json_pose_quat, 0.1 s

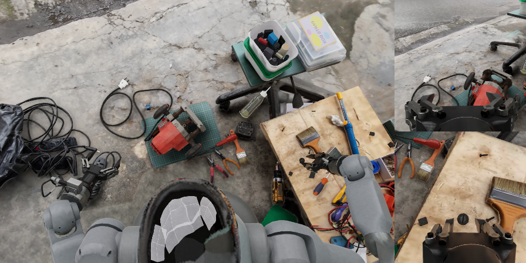R 340 -479 193, 29 28 -92, 71 -71 1, 40. L 303 331 408, 79 -23 -57, -29 -96 -2, 97. Camera 54 -8 1506, 30 1 -95, 2 -100 0
{"right": {"position": [0.340, -0.479, 0.193], "rotation": [0.075, -0.904, -0.374, -0.191], "gripper": 0.040}, "left": {"position": [0.303, 0.331, 0.408], "rotation": [0.058, 0.877, -0.136, 0.458], "gripper": 0.097}}

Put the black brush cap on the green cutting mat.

{"right": {"position": [0.340, -0.475, 0.182], "rotation": [0.078, -0.905, -0.372, -0.191], "gripper": 0.036}}
